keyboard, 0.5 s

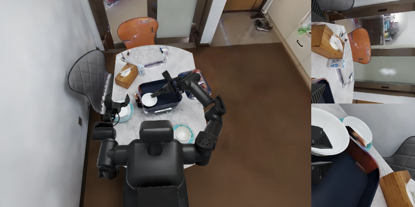R -9 1137 709, -76 65 -1, 39 47 79, 26. L -244 1019 656, 12 23 97, 99 2 -13, 108. Camera 1293, 1 87 49, 100 -1 0

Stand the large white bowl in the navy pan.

R> d4 r14 w6 L> a10 f11 k2 e2 l1 x6
